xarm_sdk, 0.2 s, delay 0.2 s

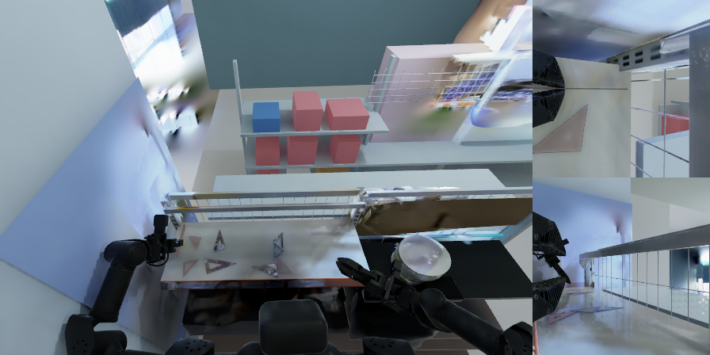R 363 -224 126, 57 82 -1, -1 0 -100, 26. L 516 472 34, 58 -1 -82, 0 -100 0, 2. Camera -51 34 1037, 70 2 -72, 0 -100 -3
right.set_servo_cartesian([363.2, -223.8, 126.1, -90.4, 0.2, -35.0])
right.set_gripper_position(236)
left.set_servo_cartesian([516.1, 472.2, 33.7, 179.7, -35.1, 0.0])
left.set_gripper_position(21)

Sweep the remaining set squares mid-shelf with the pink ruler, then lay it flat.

right.set_servo_cartesian([363.3, -223.8, 126.0, -90.4, 0.1, -35.0])
right.set_gripper_position(238)
left.set_servo_cartesian([513.3, 472.7, 24.5, 179.7, -35.0, 0.0])
left.set_gripper_position(45)
